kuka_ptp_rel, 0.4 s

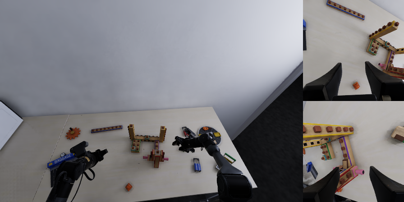R joints -3 94 -56 44 53 -6, 331 -198 146, 23 55 -80, -29 -75 -60, 56. L joints -9 55 -56 0 65 -37, 226 266 276, 54 -7 -84, 37 -88 31, 46. Camera -40 7 971, 69 -4 -72, -3 -100 2

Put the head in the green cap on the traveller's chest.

R: PTP_REL {A1 -2.51, A2 0.95, A3 1.05, A4 1.33, A5 -1.40, A6 11.30}
R: GRIP(57.6)
L: PTP_REL {A1 -0.22, A2 0.06, A3 -0.01, A4 0.07, A5 -0.07, A6 -0.12}
L: GRIP(45.3)
